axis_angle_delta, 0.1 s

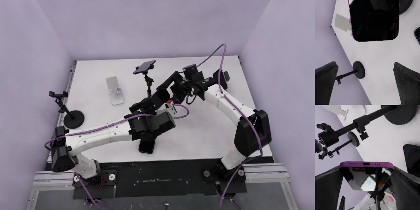R 336 -33 204, 40 63 -67, -46 -49 -74, 71. L 219 71 230, 83 3 -56, -49 -44 -75, 86. Camera -185 7 963, 52 -1 -85, -3 -100 -1

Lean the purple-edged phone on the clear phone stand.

right gripper: 3.1
left position: 0.6 -0.3 0.2; rotation: 0.28 -0.89 0.36 1.6; gripper: 8.7
